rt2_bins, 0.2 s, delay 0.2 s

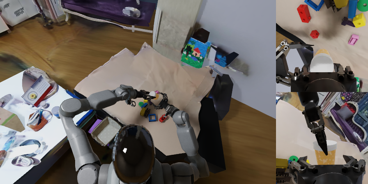R 589 -135 215, 77 50 -39, 63 -51 58, 96. L 603 -111 223, 33 -78 -54, 79 54 -29, 60. Camera -92 -14 1265, 57 2 -82, 3 -100 0

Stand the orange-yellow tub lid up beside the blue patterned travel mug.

0 127 127 128 128 128 128 1 129 128 128 128 128 128 203
